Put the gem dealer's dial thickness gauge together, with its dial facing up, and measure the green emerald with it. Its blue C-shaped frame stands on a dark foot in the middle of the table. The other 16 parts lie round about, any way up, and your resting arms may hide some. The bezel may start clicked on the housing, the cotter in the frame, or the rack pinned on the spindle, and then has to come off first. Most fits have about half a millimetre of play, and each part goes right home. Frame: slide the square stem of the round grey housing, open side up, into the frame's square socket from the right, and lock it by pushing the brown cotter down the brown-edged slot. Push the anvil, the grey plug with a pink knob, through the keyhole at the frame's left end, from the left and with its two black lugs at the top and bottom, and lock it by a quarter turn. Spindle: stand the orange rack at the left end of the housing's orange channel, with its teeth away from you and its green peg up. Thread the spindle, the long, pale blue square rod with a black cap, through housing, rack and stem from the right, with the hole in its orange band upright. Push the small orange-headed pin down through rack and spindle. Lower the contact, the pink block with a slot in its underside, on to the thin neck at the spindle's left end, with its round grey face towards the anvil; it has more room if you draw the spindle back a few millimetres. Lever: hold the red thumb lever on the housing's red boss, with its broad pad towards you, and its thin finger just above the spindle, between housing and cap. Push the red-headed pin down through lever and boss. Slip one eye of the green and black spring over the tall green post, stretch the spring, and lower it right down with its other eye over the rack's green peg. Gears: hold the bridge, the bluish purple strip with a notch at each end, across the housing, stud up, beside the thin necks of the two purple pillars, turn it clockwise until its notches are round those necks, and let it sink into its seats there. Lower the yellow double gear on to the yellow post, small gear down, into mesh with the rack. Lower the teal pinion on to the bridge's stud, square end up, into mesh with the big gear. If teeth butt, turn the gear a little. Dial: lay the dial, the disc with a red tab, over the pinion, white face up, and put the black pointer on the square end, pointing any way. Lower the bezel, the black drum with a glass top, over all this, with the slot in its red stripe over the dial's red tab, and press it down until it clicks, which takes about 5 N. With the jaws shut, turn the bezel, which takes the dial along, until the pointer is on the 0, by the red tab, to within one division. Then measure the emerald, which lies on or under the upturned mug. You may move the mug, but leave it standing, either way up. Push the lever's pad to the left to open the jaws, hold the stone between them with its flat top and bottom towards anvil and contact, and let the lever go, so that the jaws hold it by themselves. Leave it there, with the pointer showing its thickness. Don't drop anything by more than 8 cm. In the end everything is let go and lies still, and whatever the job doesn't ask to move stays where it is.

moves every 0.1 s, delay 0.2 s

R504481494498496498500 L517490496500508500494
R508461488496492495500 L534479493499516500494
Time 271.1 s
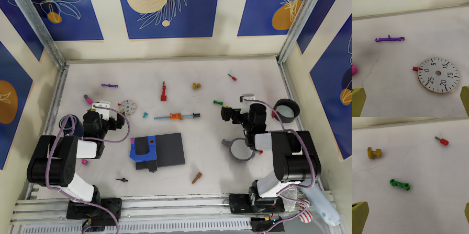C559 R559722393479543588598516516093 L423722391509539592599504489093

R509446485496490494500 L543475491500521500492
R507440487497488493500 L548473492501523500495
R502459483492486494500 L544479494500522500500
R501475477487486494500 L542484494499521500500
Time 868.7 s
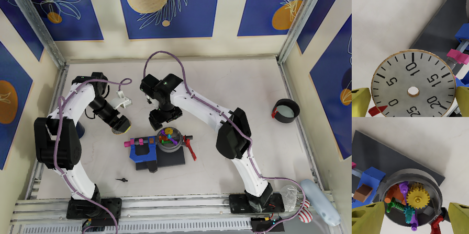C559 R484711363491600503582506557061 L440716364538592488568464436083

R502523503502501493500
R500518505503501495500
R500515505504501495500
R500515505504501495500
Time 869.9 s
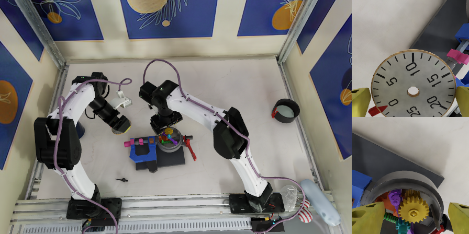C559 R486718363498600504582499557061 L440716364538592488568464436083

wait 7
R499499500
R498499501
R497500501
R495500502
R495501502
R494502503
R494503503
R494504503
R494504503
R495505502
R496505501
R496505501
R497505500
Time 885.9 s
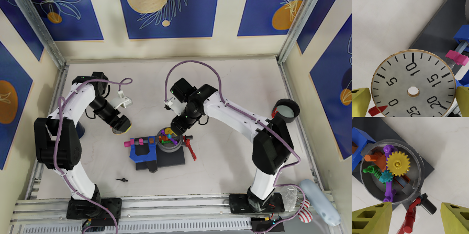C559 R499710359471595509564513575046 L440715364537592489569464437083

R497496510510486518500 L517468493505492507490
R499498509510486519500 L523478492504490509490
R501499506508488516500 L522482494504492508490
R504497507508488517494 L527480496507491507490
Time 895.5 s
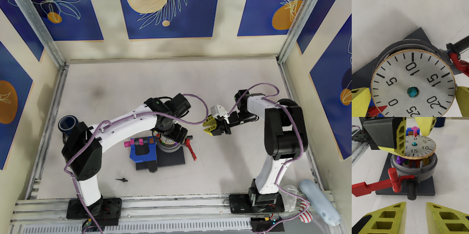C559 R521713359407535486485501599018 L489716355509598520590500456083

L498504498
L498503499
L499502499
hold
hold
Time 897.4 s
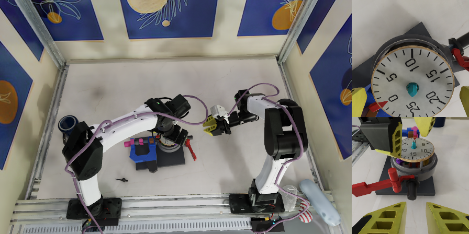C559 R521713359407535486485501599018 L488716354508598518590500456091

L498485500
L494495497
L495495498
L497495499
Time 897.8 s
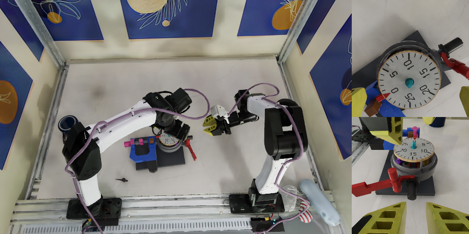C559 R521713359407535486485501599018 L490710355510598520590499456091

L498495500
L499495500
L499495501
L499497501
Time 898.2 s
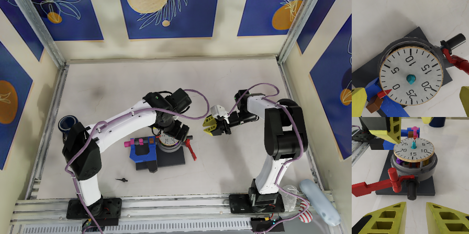C559 R521713359407535486485501599018 L489710355509598518590500456091

L499497501
L500498501
L500498501
L499498501
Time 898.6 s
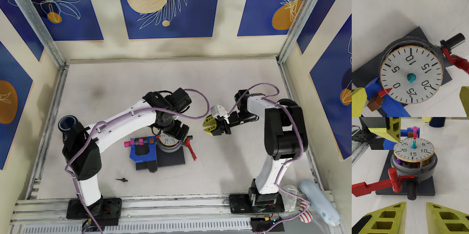C559 R521713359407535486485501599018 L489709355509598519590500456091

L499499501
L499499501
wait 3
L490496493500507501495
L481493485499514502495
L472495477498521503490
L468498473497525504492
L467505472495526505489
L468511471494527505493
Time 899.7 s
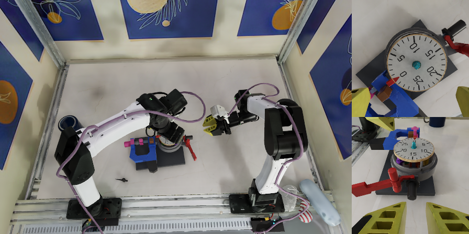C559 R521713359407535486485501599018 L486707352510598519585502448084

L469514470493527505500
L469515469493528504500
L471514470494528503493
L471515469494528503493
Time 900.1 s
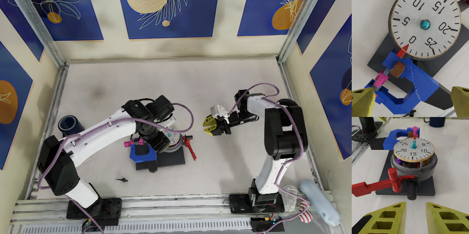C559 R521713359407535486485501599018 L473708344508598516569506428074

L472517470494528503490
L472519470493528503493
L472521470493528503500
L472521470493528503500
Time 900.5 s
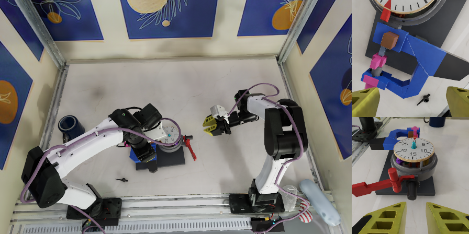C559 R521713359407535486485501599018 L463711337506599512548507413063

L472522469493529503492
L472523469493528502492
L473525470493527502489
L477525473493525502493
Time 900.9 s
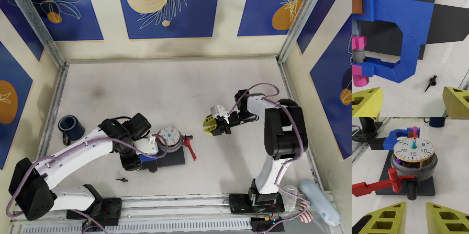C559 R521713359407535486485501599018 L453716329503600508525507403056

L483521477494521501500
L488520481494518500493
L491518485495514499493
L493517487495512499500
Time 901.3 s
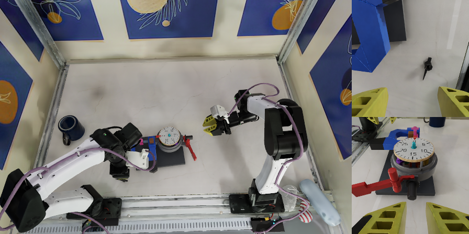C559 R521713359407535486485501599018 L445722323500600504503504400046

L495515488496510499500
L497513489496508498500
L497513489496507498500
L496513490496506498500
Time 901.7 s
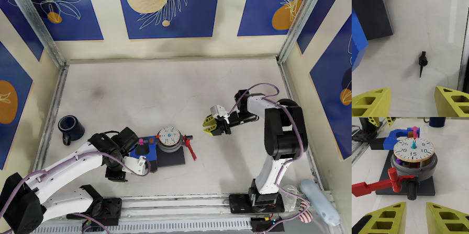C559 R521713359407535486485501599018 L442725320498600503493503400041

L496513489496506499500
L497512490496505499500
L499509491496504498500
L500508492496503498500
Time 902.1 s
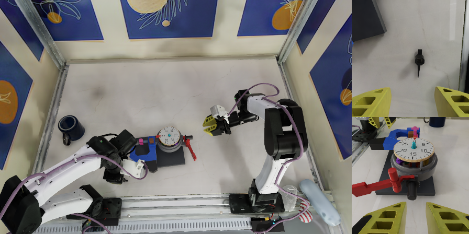C559 R521713359407535486485501599018 L440728319498600503487502401041

L500507493496502498500
L500507492496501498500
L500507492496501499500
L501507492496501499500
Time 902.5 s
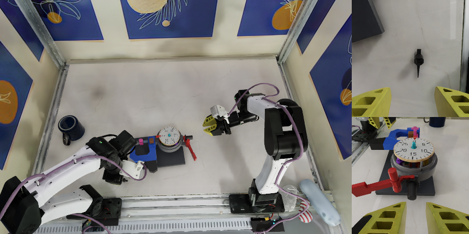C559 R521713359407535486485501599018 L440728319498600503485503401041

L501505493496501499500
L502503495497501498500
L502502497
L501501498
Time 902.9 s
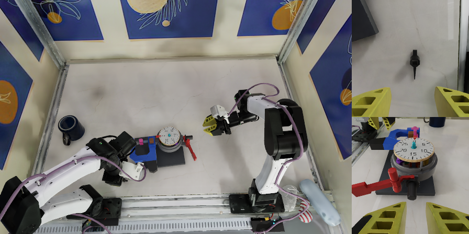C559 R521713359407535486485501599018 L440729318498600501485501401041

hold
hold
hold
L503510502501499500500
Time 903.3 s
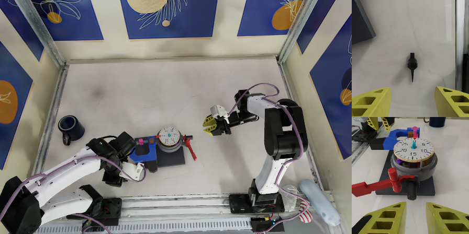C559 R521713359407535486485501599018 L440730317500600499484499401041

L506518504503499499500
L506517504
L506516505503499498500
L507514505503499498500
L506515503
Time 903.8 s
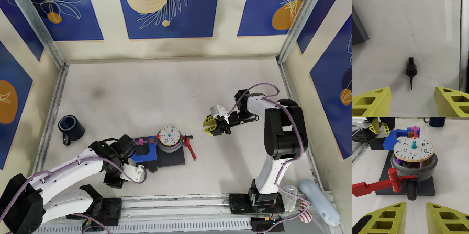C559 R521713359407535486485501599018 L440734317500600499484499401041

L504513502
L504510502501499500500
L503508501
L502508500
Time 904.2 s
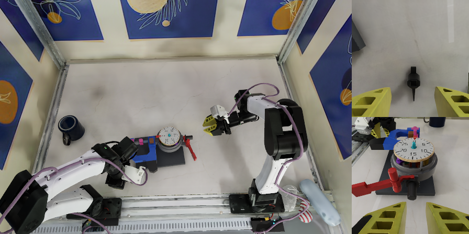C559 R521713359407535486485501599018 L441739317501600500483500401041

L501508498500499501500
L500508497
L500507498
L500504499
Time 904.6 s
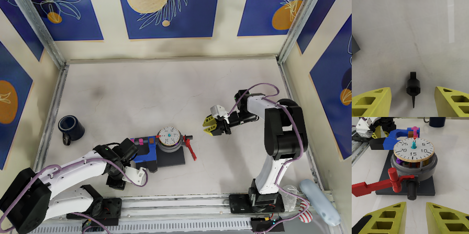C559 R521713359407535486485501599018 L441741317501600500483500401041

L501502500
hold
hold
hold
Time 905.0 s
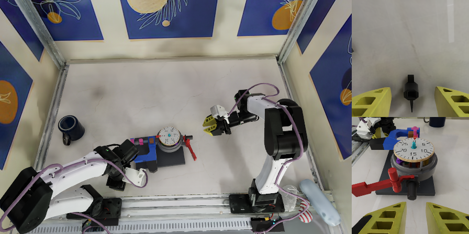C559 R521713359407535486485501599018 L441743316501600500483500401041

hold
hold
hold
hold
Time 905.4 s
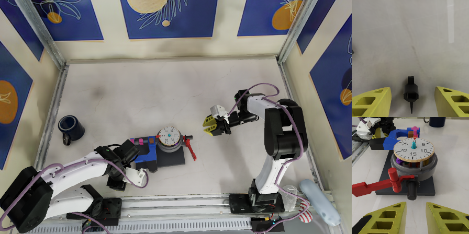C559 R521713359407535486485501599018 L441743316501600500484500401041

hold
L499500501500501501460
L499500501500501501460
L500500501500501501482
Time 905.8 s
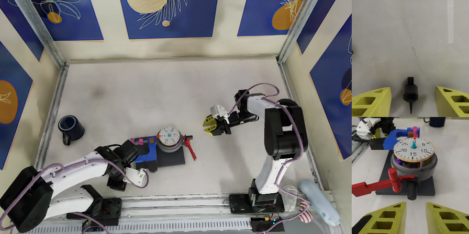C559 R521713359407535486485501599018 L441743316501600500485500401030

L500499501500501501488
L500499501500501501488
L500499501500500500488
L500488501
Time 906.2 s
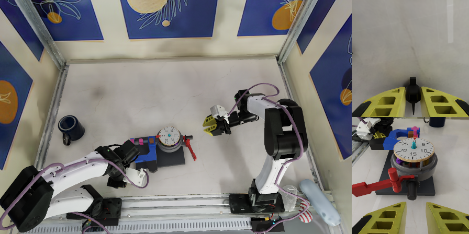C559 R521713359407535486485501599018 L441743316500600499484499401012

L501477501
L502458503500498500490
L505443506501496500490
L507437507500494501490
L506438505498492502490
L510444507496490503490
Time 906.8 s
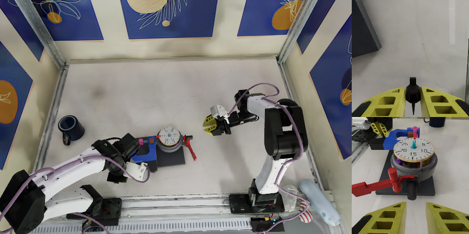C559 R521713359407535486485501599018 L444731319503600502486502401012

L515450511496488504490
L522455515496487504490
L525456518497486503490
L525464519498486503490
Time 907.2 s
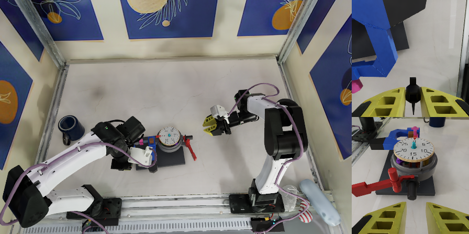C559 R521713359407535486485501599018 L450715325503600503492503400012

L524471519498487503490
L517480514498489503490
L519486516498489503490
L522489518499489502490
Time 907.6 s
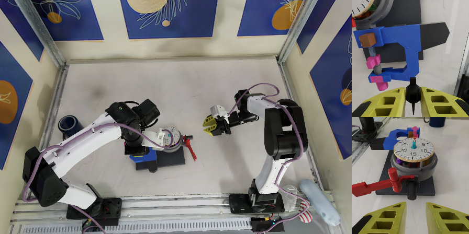C559 R521713359407535486485501599018 L463704334502600502505502400012

L521491517500491502490
L523494519500491501490
L524495520500491502490
L522496518500492501490
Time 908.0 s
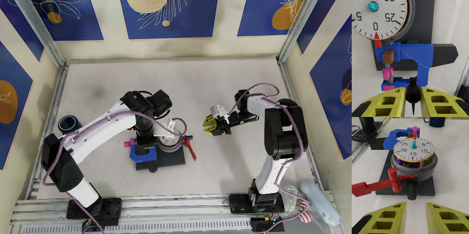C559 R521713359407535486485501599018 L471702340501600501514501401012

L524497519500492501490
L524497520500491501490
L523496519500492501490
L519502516500493502490
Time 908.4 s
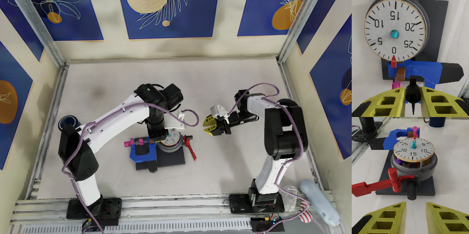C559 R521713359407535486485501599017 L480702347501600501520501402012

L513505511499494502490
L512506510500494502490
L507508507500495502490
L503509504500497501490
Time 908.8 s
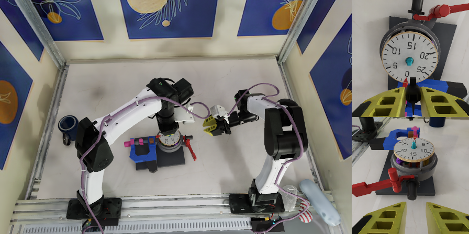C559 R521713359407535486485501599017 L487704353501600501526501404012

L500509503
L500510503
L500509503
L500507503
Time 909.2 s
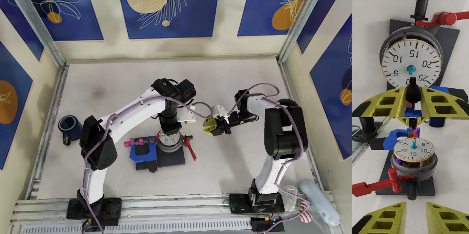C559 R521713359407535486485501599017 L489707354500600500528500404013

L500508504
L500509503
L500506503
L500503504
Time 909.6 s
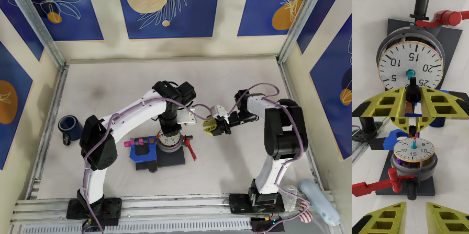C559 R521713359407535486485501599017 L489710354499600500528500404013

L500501503
L500499503
L499499503
L499499502
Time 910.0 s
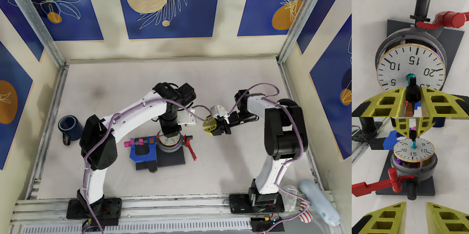C559 R521713359407535486485501599017 L489712354499600500528500404013

L499499502
L499499502
L499498502
L499498502
L499498502
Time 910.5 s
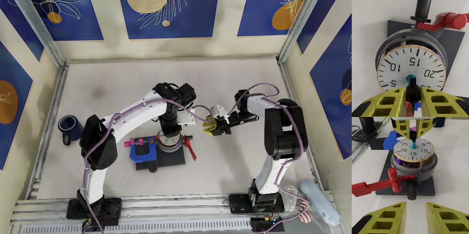C559 R521713359407535486485501599017 L489712354500600500529500404013

L499498501
L499498501
L500498500
L500500501
L499501502
L499503501
L498505500
L498503500
hold
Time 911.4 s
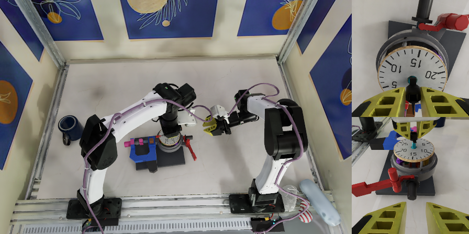C559 R521713359407535486485501599017 L489713354499600501529501404013

L500498501
L499497501
L499497501
L499497500
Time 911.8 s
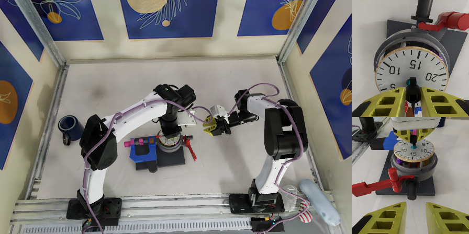C559 R521713359407535486485501599017 L489714354499600500529501404013

L499497500
L499498500
hold
hold
hold
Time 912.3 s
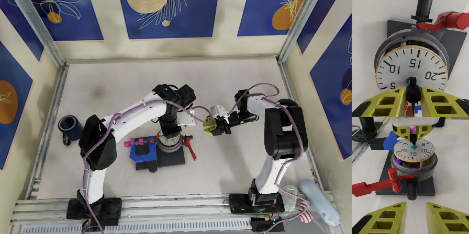C559 R521713359407535486485501599017 L489713354500600501529501404013

hold
L500501501
L500501501
L499502501
L498503501
L499503501
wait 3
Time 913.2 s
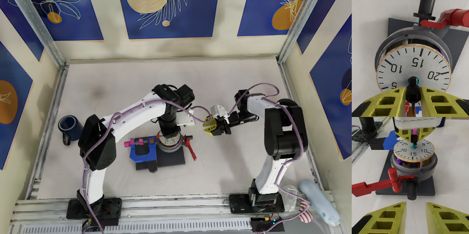C559 R521713359407535486485501599017 L488714354499600501530501405013

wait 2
L501501500
L501502500
L501503500
L500503499
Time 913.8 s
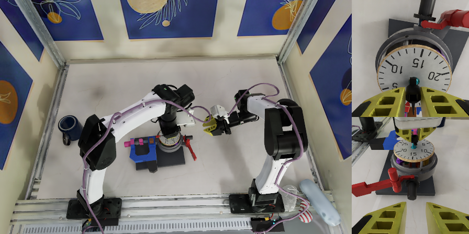C559 R521713359407535486485501599017 L488714355500600501529501404013

L500504499
L500504499
L500504499
L500504499
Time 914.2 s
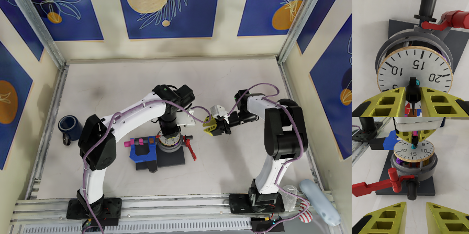C559 R521713359407535486485501599017 L488715355500600501529501404013

L499504498
L500503499
L500502499
hold
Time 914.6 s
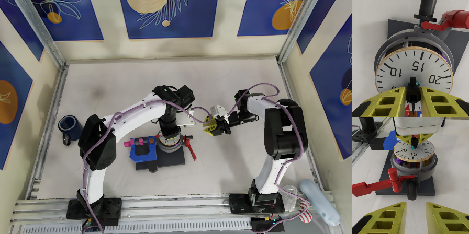C559 R521713359407535486485501599017 L488715355500600501529501404013

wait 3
L500501499
L500502499
L500502499
L501502499
hold
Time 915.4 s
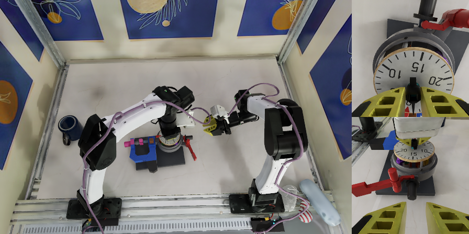C559 R521713359407535486485501599017 L488716354499600501529501404013

hold
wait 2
L500500500500500500508
hold
hold
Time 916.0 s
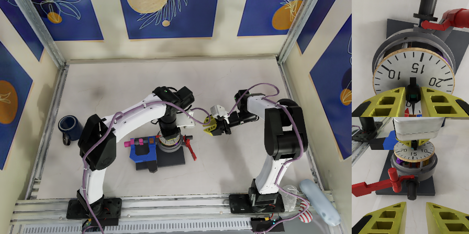C559 R521713359407535486485501599017 L488717354500600501529501404013

hold
hold
L499500499500500501514
L498500498499500501508
L496492496499500502510
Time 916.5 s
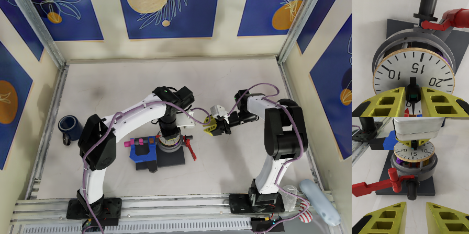C559 R521713359407535486485501599017 L488717354500600501529501404013

L494485495498500503500
L497472498499500501500
L501461502501499499500
L501469502
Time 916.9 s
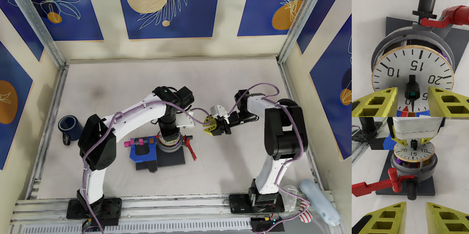C559 R521713359407535486485501599017 L487716354499600500529501404027

L498483498
L494496494497500504500
L495497495497500503500
L496497498498500502500
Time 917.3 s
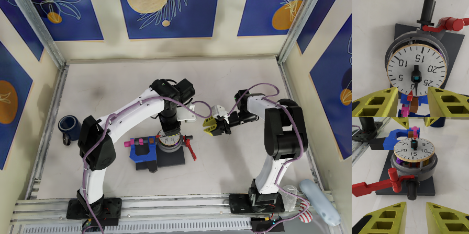C559 R521713359407535486485501599017 L489707356502600503529502404027

L497497499
L499498499
hold
L500502499
